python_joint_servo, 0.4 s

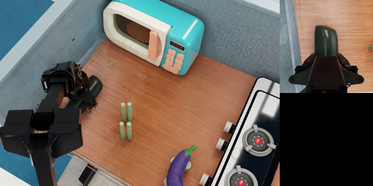R joints 34 24 17 -9 44 43, 298 185 24, 13 -2 -99, -5 -100 1, 48. Camera -11 -160 857, 42 25 -87, 51 -86 0
arm.servo_j([0.594, 0.412, 0.300, -0.159, 0.769, 0.750])
arm.gripper.move(0.048)

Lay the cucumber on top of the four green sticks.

arm.servo_j([0.586, 0.410, 0.303, -0.161, 0.755, 0.746])
arm.gripper.move(0.041)
